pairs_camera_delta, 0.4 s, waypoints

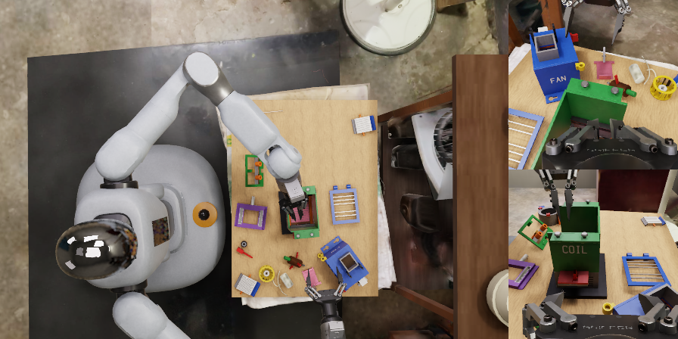R 227 331 1833, -9 -83 55, 100 -9 3, 92. L 144 163 1811, 19 63 75, -94 33 -5, 15. Camera 1992, 2 -1 -100

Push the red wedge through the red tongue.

R: position x=+0 y=+0 z=+0 rotation rx=+0.0 ry=+0.1 rz=+0.0 grip=+1 | L: position x=-133 y=+68 z=+46 rotation rx=+6.1 ry=-3.9 rz=-22.5 grip=+2
